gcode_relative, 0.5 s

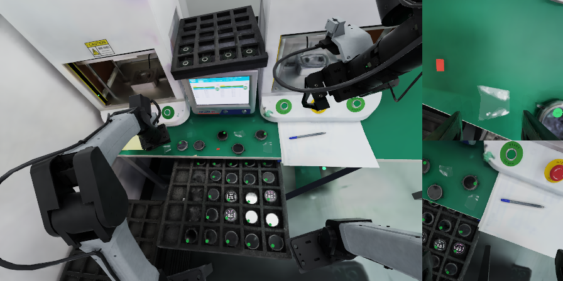R 273 -273 309, 42 2 -91, 2 -100 -1, 98. L 474 189 51, 28 2 -96, 10 -100 1, 47. Camera 59 -1 607, 54 -1 -84, -25 -96 -15

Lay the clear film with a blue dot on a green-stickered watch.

T2 G91 G1 X0.2 Y-0.3 Z0.1 A0.0 B0.1 C-0.1 S46.6
